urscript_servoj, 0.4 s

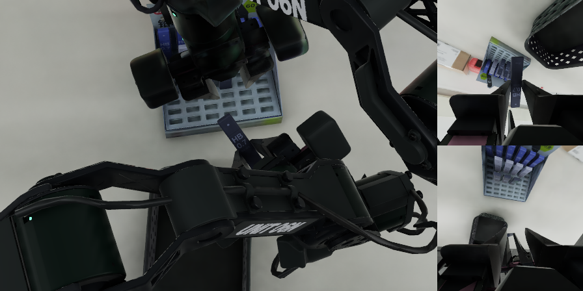R joints 40 135 108 -69 10 26, 334 -40 214, 3 -20 -98, 29 -94 20, 33. L joints -71 148 99 -45 -52 67, 278 -62 151, 73 31 -61, -55 80 -25, 18. Camera -13 -13 838, 40 -2 -92, -2 -100 1
servoj([0.6923, 2.3507, 1.8881, -1.2099, 0.1765, 0.4503]) # right
rq_move(151) # right
servoj([-1.2378, 2.5915, 1.7198, -0.7936, -0.9012, 1.1680]) # left
rq_move(198) # left

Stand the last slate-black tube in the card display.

servoj([0.7056, 2.3935, 1.9869, -1.3333, 0.1709, 0.4438]) # right
rq_move(148) # right
servoj([-1.2504, 2.6475, 1.7651, -0.8023, -1.0141, 1.2168]) # left
rq_move(255) # left
